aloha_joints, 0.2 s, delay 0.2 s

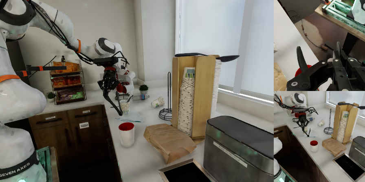R joints -88 -17 103 -114 -7 80 -27, 389 57 298, -50 -48 -72, -63 77 -7, 7. Camera 148 -605 496, 53 80 -27, 82 -57 -6
[-1.538, -0.293, 1.799, -1.981, -0.128, 1.403, -0.473, 0.08]

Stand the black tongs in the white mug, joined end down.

[-1.673, -0.430, 1.877, -1.890, -0.279, 1.275, -0.732, 0.00]
